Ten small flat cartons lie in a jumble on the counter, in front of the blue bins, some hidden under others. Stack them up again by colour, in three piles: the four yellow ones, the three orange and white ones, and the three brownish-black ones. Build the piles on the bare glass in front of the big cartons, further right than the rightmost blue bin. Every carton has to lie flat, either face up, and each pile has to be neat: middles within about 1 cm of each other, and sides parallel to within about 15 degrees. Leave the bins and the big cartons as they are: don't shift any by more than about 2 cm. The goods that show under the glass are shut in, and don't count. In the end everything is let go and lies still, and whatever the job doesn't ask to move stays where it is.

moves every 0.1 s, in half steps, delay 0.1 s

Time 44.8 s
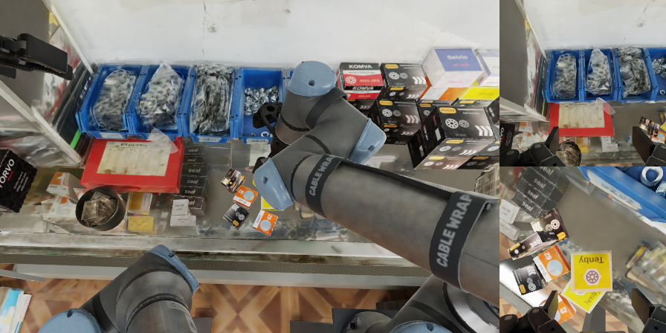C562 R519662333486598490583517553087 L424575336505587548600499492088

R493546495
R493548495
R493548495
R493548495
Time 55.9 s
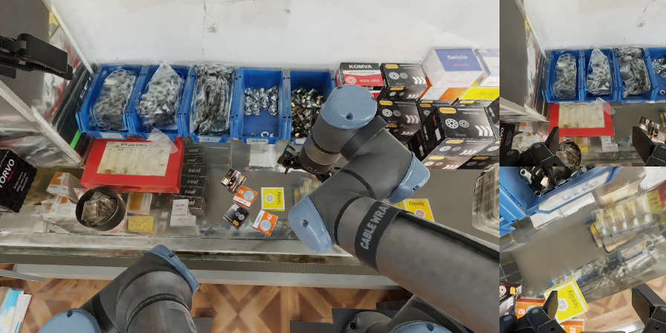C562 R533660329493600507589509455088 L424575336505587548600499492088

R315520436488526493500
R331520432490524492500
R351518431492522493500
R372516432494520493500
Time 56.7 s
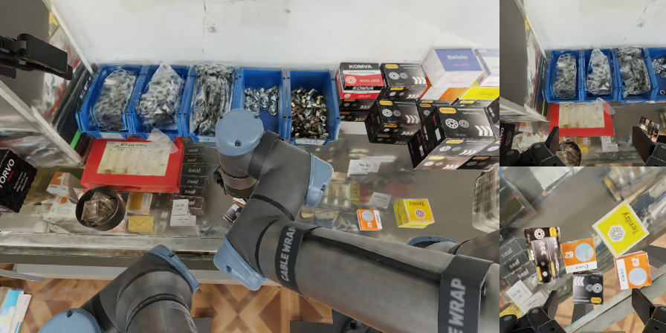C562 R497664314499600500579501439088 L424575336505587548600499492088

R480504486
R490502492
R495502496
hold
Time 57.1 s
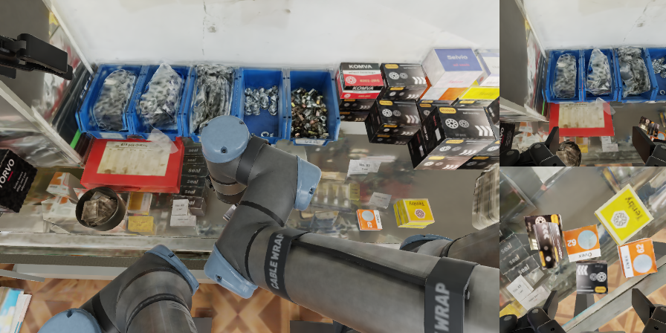C562 R493664312500600500578500438088 L424575336505587548600499492088

hold
hold
hold
hold
R502512501500500500482
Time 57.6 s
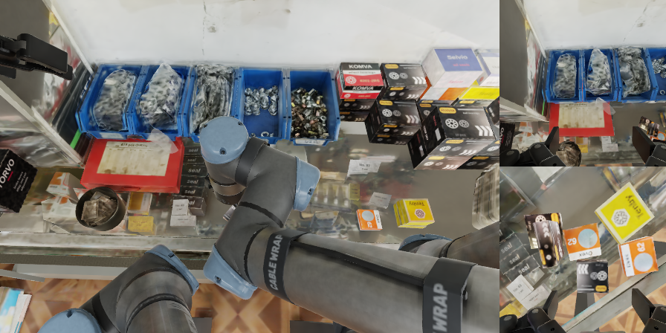C562 R493665312500600500578500438088 L424575336505587548600499492088

R502524501500500500482
R502536501500500500482
R503544499
R503548499
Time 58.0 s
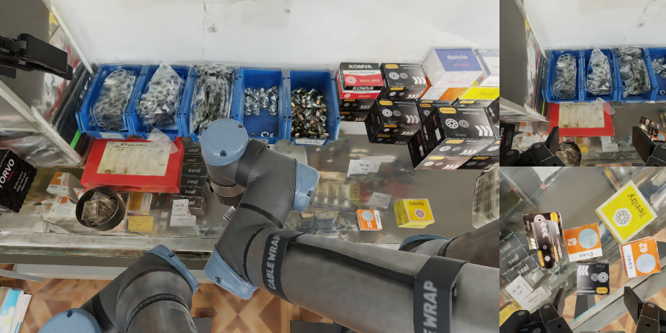C562 R493667312500600500578500438072 L424575336505587548600499492088

R503548499
R503548499
R502548501
R502548501
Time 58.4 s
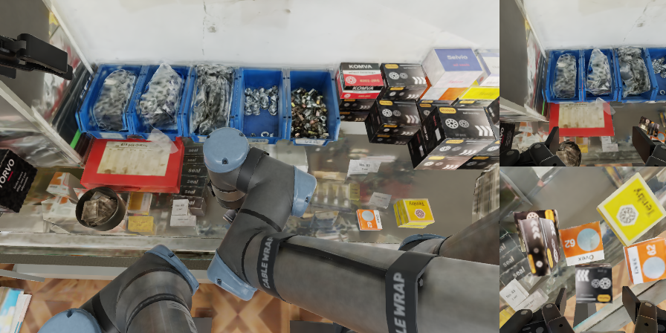C562 R493672312500600500578500438070 L424575336505587548600499492088

R502548501
R502540501
R503534499
R503522499498500499460
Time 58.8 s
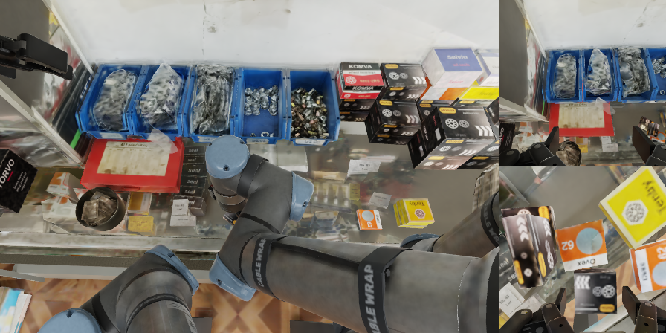C562 R493678312500600500578500438070 L424575336505587548600499492088

R503512499498500499460
R503504499500500500460
R502500501
R500496500500500500460
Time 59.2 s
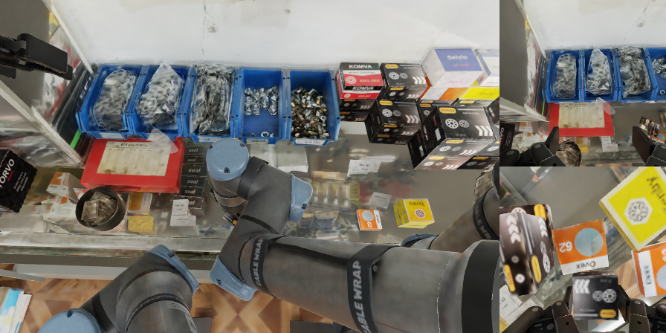C562 R493680312500600500578500438053 L424575336505587548600499492088

R500494500500500500460
R500482500500500500460
R500470500500500500460
R500460500
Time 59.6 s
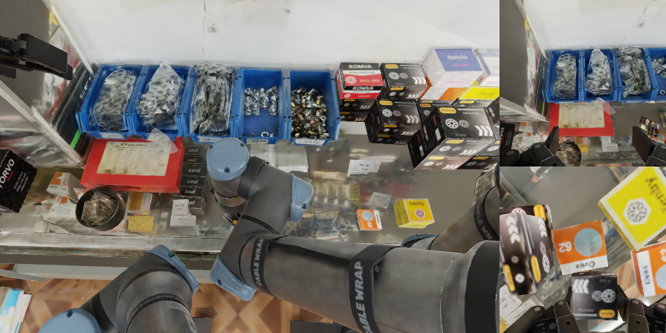C562 R493679312500600500578500438052 L424575336505587548600499492088

R500454500
R500462500
R500460500
R500458500
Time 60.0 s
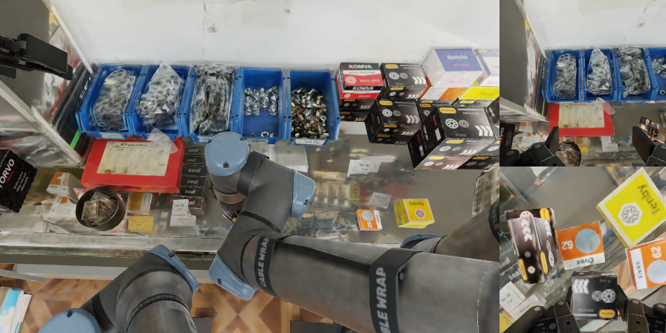C562 R493675312500600500578500438052 L424575336505587548600499492088

R500454500
R500452500
R500460500
R499472502
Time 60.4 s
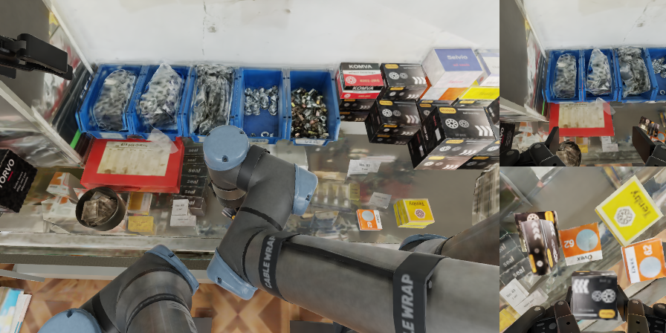C562 R493670312500600500578500438052 L424575336505587548600499492088

R499482502
R499490502
R500494500
R500496500
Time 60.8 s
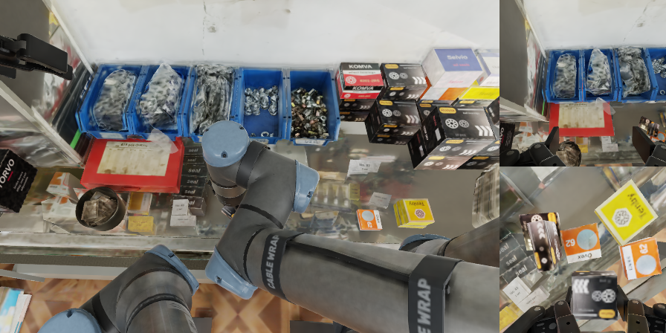C562 R493667312500600500578500438052 L424575336505587548600499492088

hold
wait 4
R508500507500502500490
R531502525500510500490
R568504551500522500490
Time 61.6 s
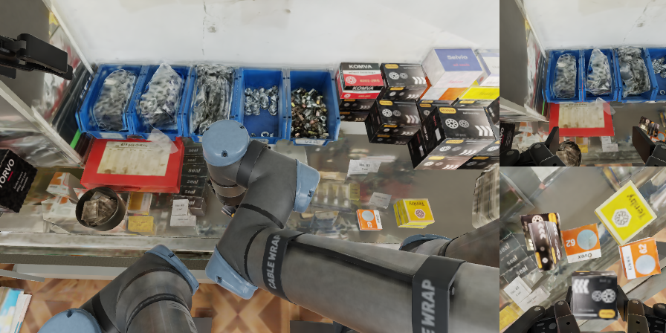C562 R493667312500600500578500437052 L424575336505587548600499492088

R613506579500536500490
R665510601500550500490
R710510612500564500490
R751512610500574500490
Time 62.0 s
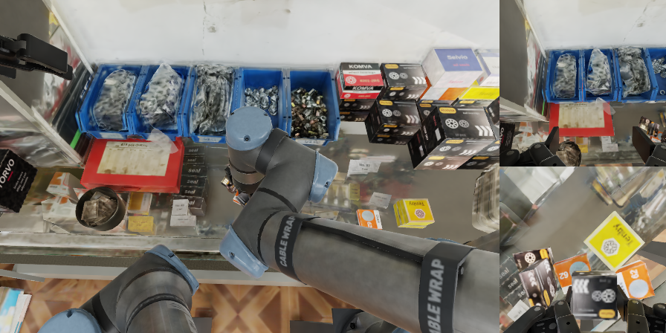C562 R505667321500600500569500428052 L424575336505587548600499492088

R704510582500560500490
R726512568500564500490
R744512551500566500490
R769512535498572499490
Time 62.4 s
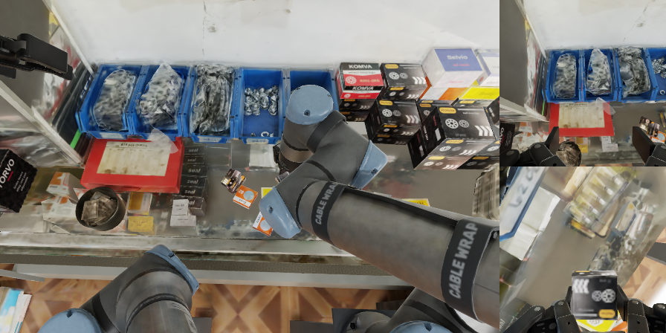C562 R532668332500600500547500412052 L424575336505587548600499492088

R714510521498558499490
R716510505498558499490
R707510489500556500490
R701510478500556500490
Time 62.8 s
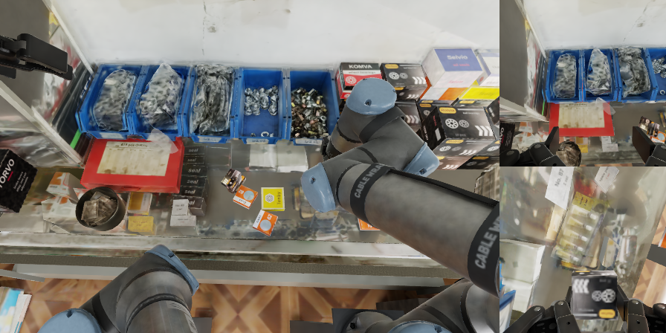C562 R560670336500600500522500402052 L424575336505587548600499492088

R680510470500550500490
R639508471500540500490
R592506477500526500490
R554504486500516500490
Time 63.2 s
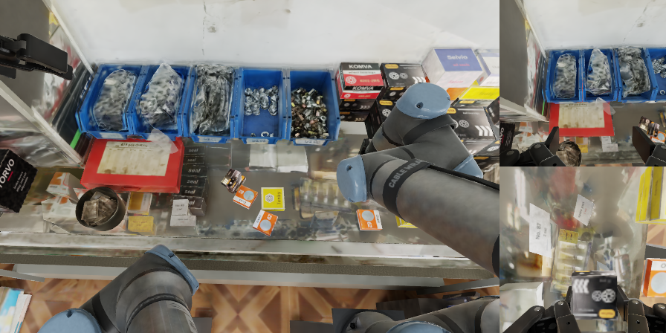C562 R582671334500600500501500400052 L424575336505587548600499492088

R529502492500508500490
R512502496
R505502498
hold
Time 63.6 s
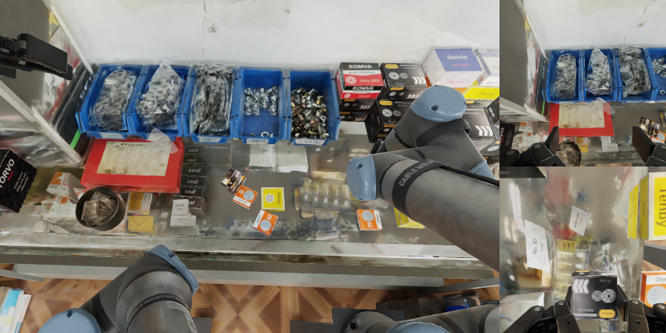C562 R587671332500600500496500400052 L424575336505587548600499492088

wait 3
R500512500
R500524500
R500536500
R500542500
R500534500
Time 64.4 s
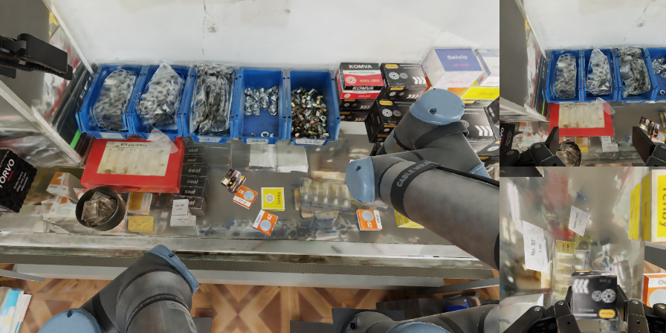C562 R587673332500600500496500400052 L424575336505587548600499492088

R500530500
R500524500
R500518500500500500515
R500512500500500500515
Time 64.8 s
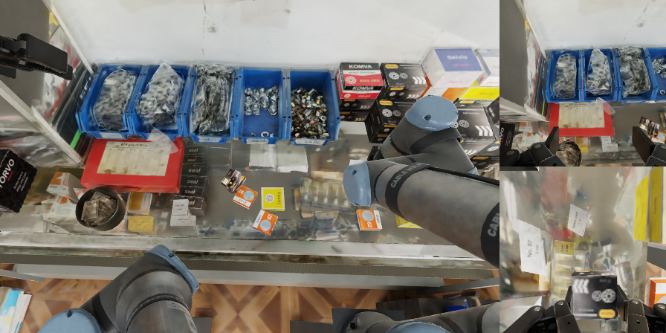C562 R587677332500600500496500400052 L424575336505587548600499492088

R500508500500500500515
R500504500500500500515
R500502500500500500510
hold
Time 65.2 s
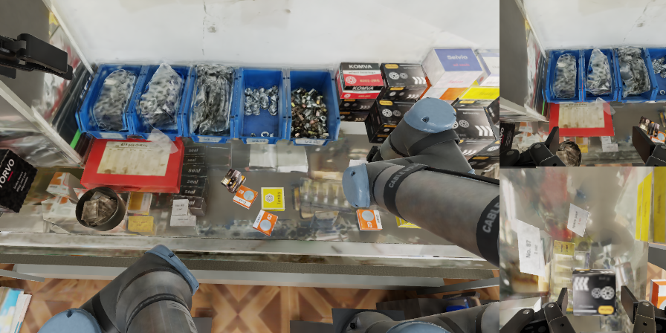C562 R587678332500600500496500400067 L424575336505587548600499492088

R500488500
R500476500
R500464500
R499462502
R499458502500500500521
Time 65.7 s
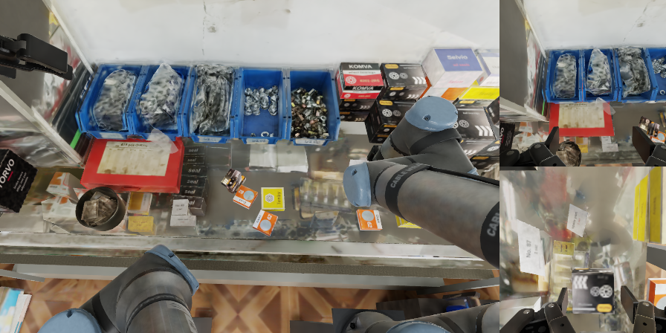C562 R587677332500600500496500400067 L424575336505587548600499492088

R499456502500500500521
R499452502500500500521
R499450502500500500521
R499454502500500500507
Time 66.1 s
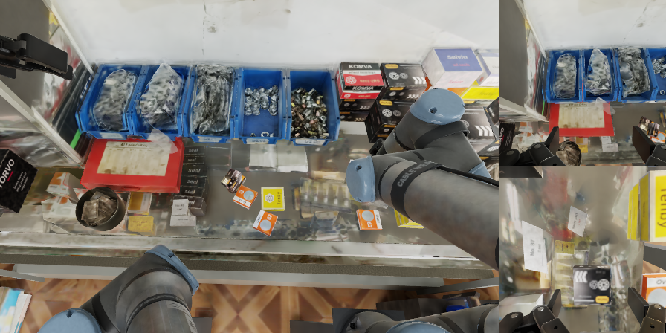C562 R587672332500600500495500400084 L424575336505587548600499492088

R499464502
R499476502
R499486502
R499490502
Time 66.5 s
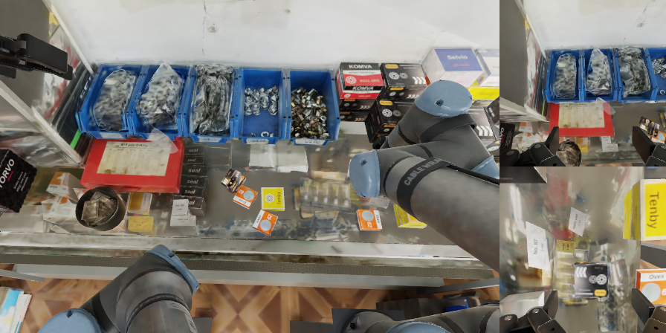C562 R587668332500600499495499400087 L424575336505587548600499492088

R499494502
R499496502
hold
hold
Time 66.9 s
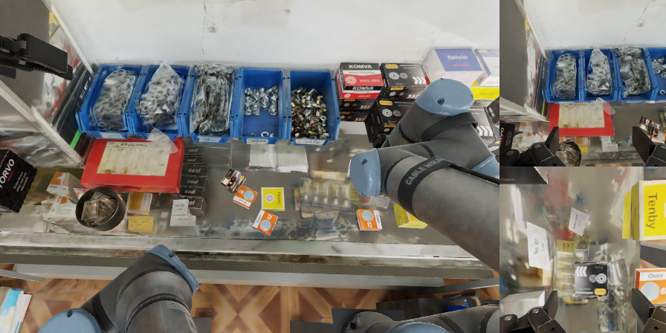C562 R587667332500600499495499400087 L424575336505587548600499492088

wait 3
R489500500500496500500
R456498503500482500500
R409498502500464500500
R354496496500442500500
R303496483500422500500
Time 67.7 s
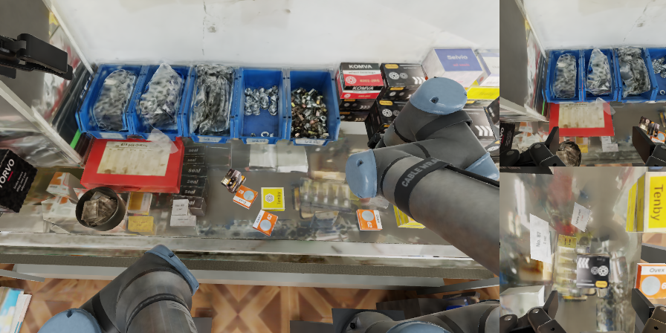C562 R582666333500600500502500400087 L424575336505587548600499492088

R263496466500404500500
R236496441500390500500
R292496445500412500500
R291496425500408500500
